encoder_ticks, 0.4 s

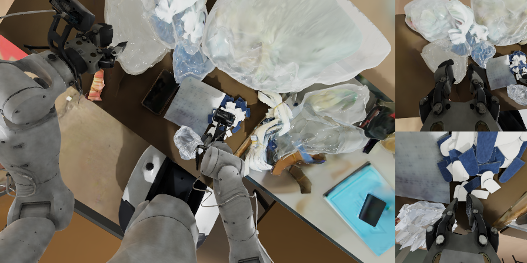R joints -77 -86 49 -93 -80 39 80, 314 -7 13, 19 13 -97, 5 -99 -12, 20. L joints 88 -75 -111 -117 58 -26 -65, 454 344 243, 77 -22 -60, -27 -96 1, 30. Camera 369 78 728, -8 -3 -100, 42 -91 0
1173,1069,2608,994,1135,2494,2956,20,3052,1191,782,721,2704,1758,1314,30

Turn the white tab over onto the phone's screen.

1173,1069,2608,995,1135,2494,2956,12,3052,1191,782,721,2704,1758,1314,30
